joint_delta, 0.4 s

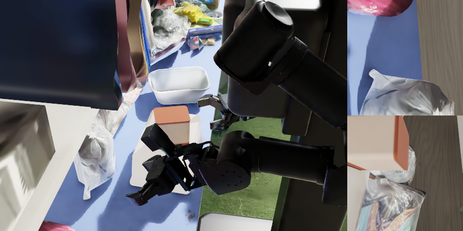R joints 58 -16 20 -95 14 -50 -11, 122 -84 139, 90 42 -7, 42 -91 1, 107. L joints 58 11 3 -143 8 29 -2, 255 227 146, 81 -13 -57, -15 -99 0, 107. Camera 44 969 957, 12 -78 -61, -99 -15 0

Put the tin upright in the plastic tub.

R448508552568553458433500
